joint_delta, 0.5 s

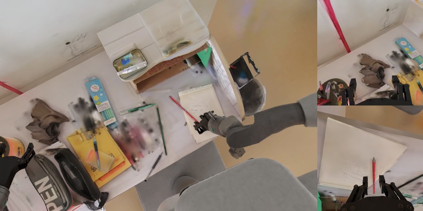R joints 38 51 -93 -122 -86 -23 59, 250 -111 40, 32 15 -94, -42 91 0, 23. L joints 29 32 -46 -112 -13 38 -59, 360 444 221, 76 -28 -59, -36 -93 -1, 72. Camera 173 77 1058, 18 -7 -98, -37 -93 0

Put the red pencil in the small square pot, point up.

R488486494524488515493489
